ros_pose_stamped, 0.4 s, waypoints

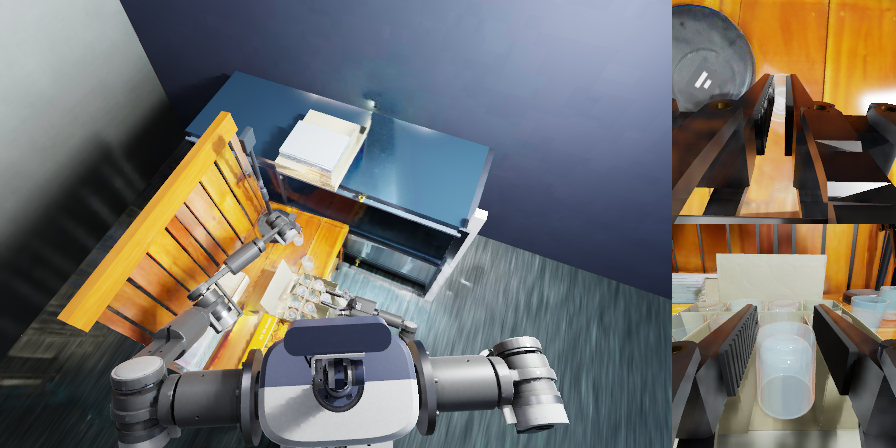R 397 18 79, 40 92 -5, 92 -40 0, 39. L 687 133 117, 38 -14 -91, -37 -93 -1, 8. Camera -85 8 1479, 50 -3 -86, -5 -100 0
right_pose: {position: {x: 0.3975, y: 0.0181, z: 0.0788}, orientation: {x: -0.606, y: -0.395, z: -0.576, w: 0.380}}
right_gripper: {position: 0.0391}
left_pose: {position: {x: 0.6867, y: 0.1335, z: 0.1172}, orientation: {x: 0.960, y: -0.184, z: 0.206, w: 0.035}}
left_gripper: {position: 0.0082}

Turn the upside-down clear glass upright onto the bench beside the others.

right_pose: {position: {x: 0.3909, y: 0.0066, z: 0.1411}, orientation: {x: -0.608, y: -0.395, z: -0.574, w: 0.381}}
right_gripper: {position: 0.0340}
left_pose: {position: {x: 0.6868, y: 0.1335, z: 0.1172}, orientation: {x: 0.960, y: -0.184, z: 0.206, w: 0.035}}
left_gripper: {position: 0.0077}
